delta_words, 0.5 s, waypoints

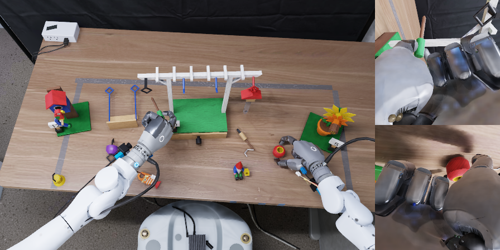R 336 1114 427, -46 86 21, -38 2 -92, 56, tips -52 -132 238, -49 -198 238, -20 -146 137, 1 -146 132, 19 -154 122. L -88 972 502, -16 43 89, 78 -50 38, 13, tips -30 158 229, -31 180 231, -8 146 136, 12 148 130, 31 153 121. Camera 1133, 0 90 43, 100 0 0

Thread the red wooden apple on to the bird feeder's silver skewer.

R left 1 down 1 tipaway 0 close 39t503491499i503506499 L right 0 close 13t500500500i500500500m500500500r500500500
